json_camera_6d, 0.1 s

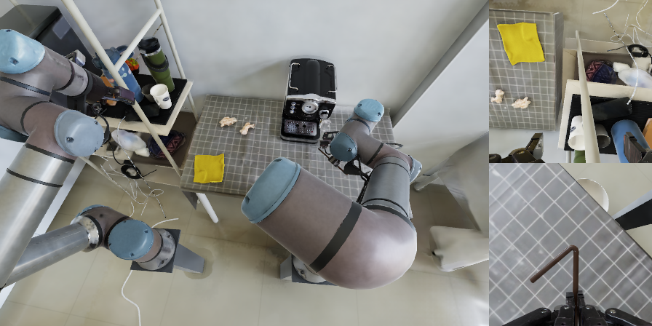R 375 -1 904, 4 50 87, -81 53 -27, 5. L -394 -196 697, 7 0 100, -100 -5 7, 88. Camera 930, -4 -49 -87
{"right": {"position": [0.375, -0.001, 0.904], "rotation": [0.588, 0.691, -0.421, -0.808, 0.526, -0.265], "gripper": 0.005}, "left": {"position": [-0.394, -0.196, 0.697], "rotation": [-0.053, 0.999, 0.002, -0.996, -0.053, 0.070], "gripper": 0.088}}

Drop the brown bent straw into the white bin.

{"right": {"position": [0.478, 0.053, 0.867], "rotation": [0.416, 0.786, -0.457, -0.909, 0.371, -0.190], "gripper": 0.000}, "left": {"position": [-0.394, -0.196, 0.697], "rotation": [-0.053, 0.999, 0.002, -0.996, -0.053, 0.070], "gripper": 0.088}}
